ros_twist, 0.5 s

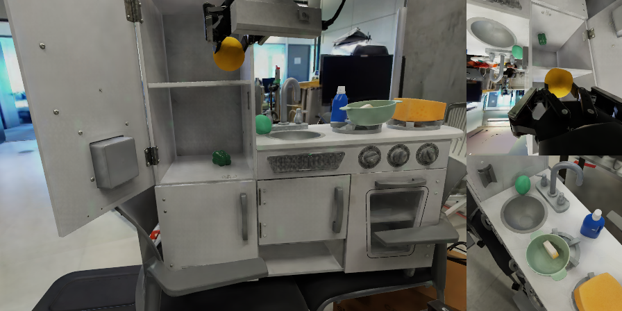R 744 232 298, 87 4 -50, -4 100 2, 52. Camera 211 407 215, 92 -30 -24, -32 -95 -5

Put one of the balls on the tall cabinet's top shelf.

twist: {linear: {x: 0.085, y: 0.059, z: -0.002}, angular: {x: -0.01, y: -0.08, z: 0.08}}
gripper: {position: 0.012}
